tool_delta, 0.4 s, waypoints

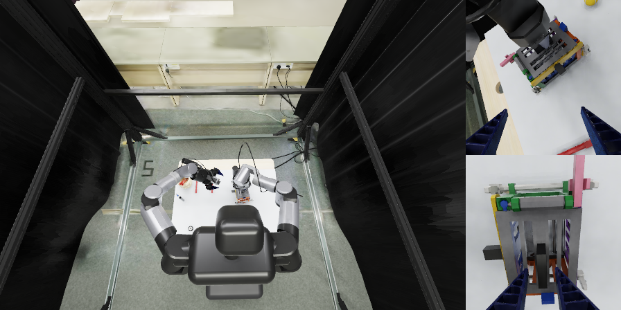R 75 1317 334, 1 100 1, 99 -1 16, 32. L -76 1232 365, 70 71 -5, -37 31 -87, 85. Camera 1440, 1 91 42, 100 -1 0

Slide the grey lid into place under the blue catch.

R500500509500500500501 L500500500500500500499
